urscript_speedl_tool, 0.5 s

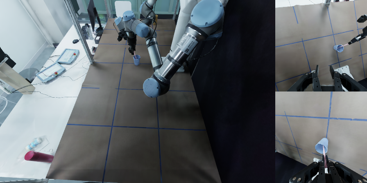R -61 818 1166, 45 85 -28, 0 31 95, 8. L -40 650 877, 6 99 14, 27 -15 95, 44. Camera 1013, 0 82 57, 100 1 0

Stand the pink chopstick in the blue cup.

speedl(in_tool([0.003, 0.001, 0.007, 0.00, 0.00, 0.00]), a=5) # right
rq_move(255) # right
speedl(in_tool([0.000, 0.000, 0.000, 0.00, 0.00, 0.00]), a=5) # left
rq_move(125) # left
